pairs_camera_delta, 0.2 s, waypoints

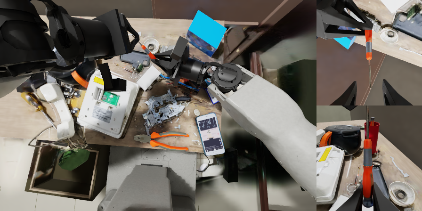R -8 -145 405, -88 -37 29, 41 -91 7, 13. L -68 -158 311, 43 -40 81, -88 -2 47, 33. Camera 514, -4 -10 -99

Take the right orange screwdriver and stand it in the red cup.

R: position x=+0 y=+0 z=+0 rotation rx=+0.0 ry=+0.0 rz=-0.1 grip=-13 | L: position x=+4 y=-3 z=+11 rotation rx=+0.0 ry=+0.8 rz=-0.6 grip=+1
